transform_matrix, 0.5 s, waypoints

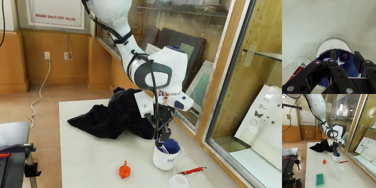R 635 9 103, 0 0 -100, 25 97 0, 37. Camera 284 -464 545, 43 81 -41, 90 -42 12
matrix: -0.969 0.245 0.001 0.635 0.245 0.969 0.002 0.009 -0.001 0.002 -1.000 0.103; gripper: 0.037

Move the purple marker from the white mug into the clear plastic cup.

matrix: -0.970 0.242 0.000 0.635 0.242 0.970 0.001 0.009 0.001 0.001 -1.000 0.103; gripper: 0.000
